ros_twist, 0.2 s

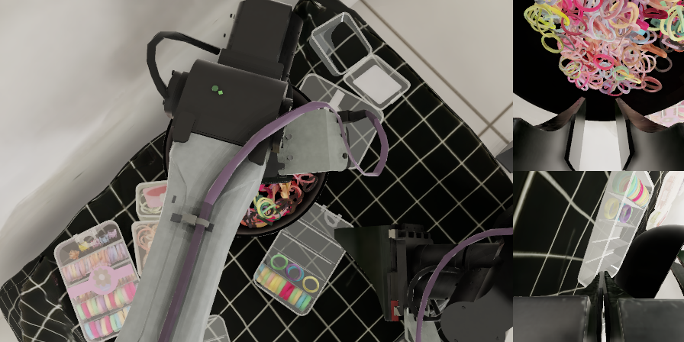R 109 -37 16, 57 58 -58, 38 45 81, 0. L 281 15 81, 8 -3 -100, -77 64 -8, 31. Camera 138 68 792, 13 -11 -99, -68 -73 -1

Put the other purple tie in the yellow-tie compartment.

right_twist: {linear: {x: 0.000, y: 0.000, z: 0.000}, angular: {x: 0.00, y: 0.00, z: 0.00}}
right_gripper: {position: 0.000}
left_twist: {linear: {x: 0.003, y: -0.001, z: -0.004}, angular: {x: 0.00, y: -0.02, z: 0.00}}
left_gripper: {position: 0.031}
